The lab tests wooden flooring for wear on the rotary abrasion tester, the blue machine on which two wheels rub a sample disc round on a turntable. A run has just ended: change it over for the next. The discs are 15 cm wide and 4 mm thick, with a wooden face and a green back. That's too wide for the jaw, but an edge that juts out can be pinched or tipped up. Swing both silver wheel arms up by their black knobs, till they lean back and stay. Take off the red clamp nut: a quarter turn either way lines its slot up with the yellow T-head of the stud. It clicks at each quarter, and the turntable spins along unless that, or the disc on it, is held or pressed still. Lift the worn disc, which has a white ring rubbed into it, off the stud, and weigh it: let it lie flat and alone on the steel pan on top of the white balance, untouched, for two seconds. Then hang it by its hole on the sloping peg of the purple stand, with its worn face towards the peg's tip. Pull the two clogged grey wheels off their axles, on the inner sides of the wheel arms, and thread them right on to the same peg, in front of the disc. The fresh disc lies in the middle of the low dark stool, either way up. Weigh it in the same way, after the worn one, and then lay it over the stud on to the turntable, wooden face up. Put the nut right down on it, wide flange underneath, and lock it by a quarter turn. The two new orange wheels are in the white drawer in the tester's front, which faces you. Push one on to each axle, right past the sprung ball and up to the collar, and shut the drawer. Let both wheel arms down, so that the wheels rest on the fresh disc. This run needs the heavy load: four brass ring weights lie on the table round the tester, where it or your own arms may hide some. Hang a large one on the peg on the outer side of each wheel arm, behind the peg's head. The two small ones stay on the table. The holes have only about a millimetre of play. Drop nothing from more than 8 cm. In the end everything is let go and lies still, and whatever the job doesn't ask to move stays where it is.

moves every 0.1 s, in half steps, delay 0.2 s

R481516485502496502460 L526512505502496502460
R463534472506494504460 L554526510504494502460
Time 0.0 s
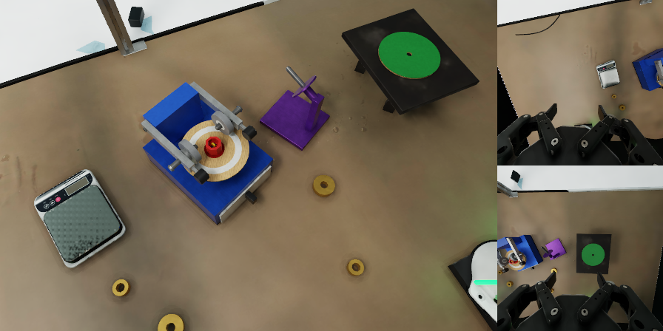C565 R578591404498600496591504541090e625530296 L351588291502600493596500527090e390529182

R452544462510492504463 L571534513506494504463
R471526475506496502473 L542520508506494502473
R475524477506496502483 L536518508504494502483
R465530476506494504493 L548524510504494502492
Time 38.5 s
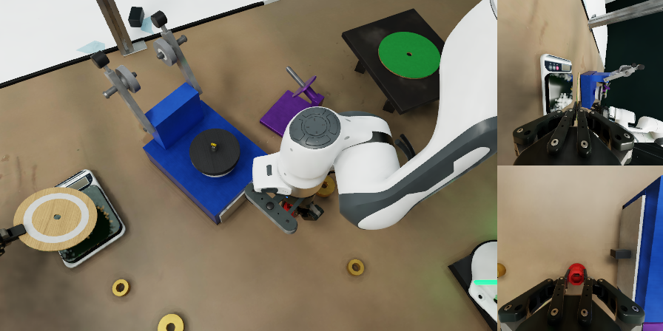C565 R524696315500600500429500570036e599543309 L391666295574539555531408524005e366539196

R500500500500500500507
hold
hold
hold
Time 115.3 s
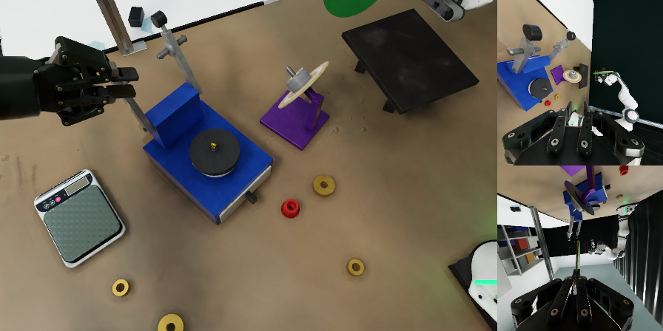C565 R563608401406490467534487407005e639545327 L459601331582542539538409518030e393532194

R459480480522502505496
R455478478532502511496
R465486480518500507496
R461490478518500507496
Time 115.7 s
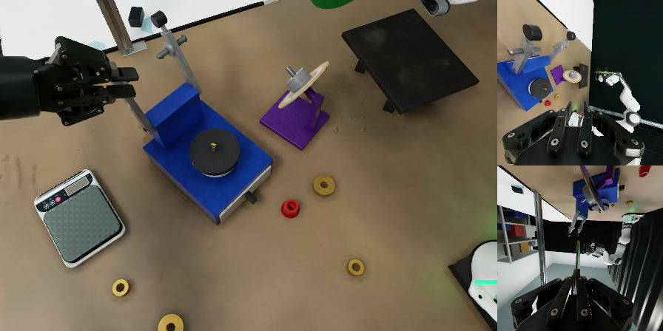C565 R555603397407490466534509406005e636543324 L459601331582542539538409518030e393532194

R459490476530502511496
R440496459535500514496
R436502457536502512496
R446512459534502512496
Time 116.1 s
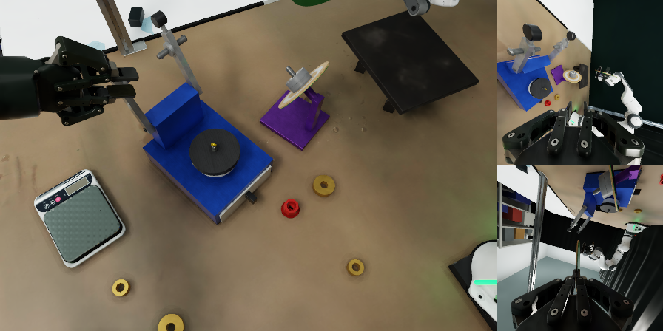C565 R546600391408490463533529410005e634541321 L459601331582542539538409518030e393532194

R452520458532502511496
R467512472520500507496
R465514472520502507496
R461516468530502511496
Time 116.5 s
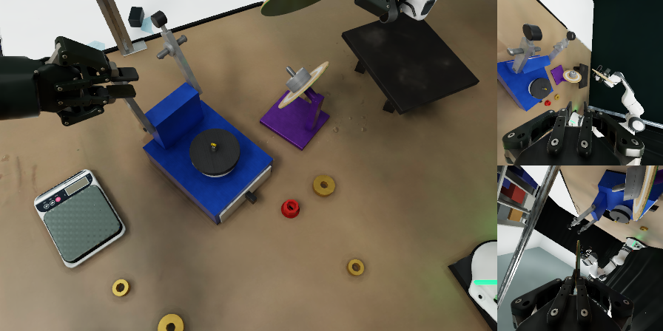C565 R534603382408492461529552420005e630539318 L459601331582542539538409518030e393532194

R463518468520500507496
R459518468520500507496
R461516470530502511496
R465516470520502507496
